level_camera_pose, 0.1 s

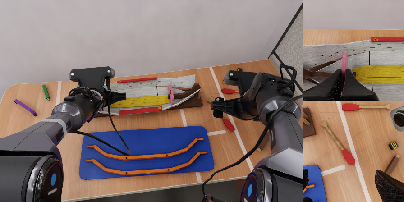R 247 527 312, 11 94 32, 98 -5 -17, 97. L -163 555 396, -8 76 65, 99 1 12, 4. Camera 646, 0 83 56, 100 0 0
R562632328511594532598495483097 L459639349492576565599501512004

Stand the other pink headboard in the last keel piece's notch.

R562632328511594532598495483098 L459640350492579561599501512000
